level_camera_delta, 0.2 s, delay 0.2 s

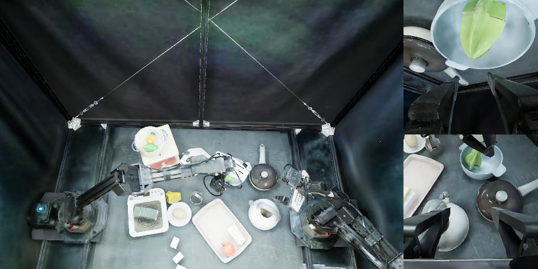R 305 1111 314, -66 70 27, 44 6 90, 59. L 171 1152 432, 40 86 31, -78 13 62, 36. Camera 1247, 1 90 44, 100 -2 0

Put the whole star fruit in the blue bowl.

R500500500 L502495499499500499501
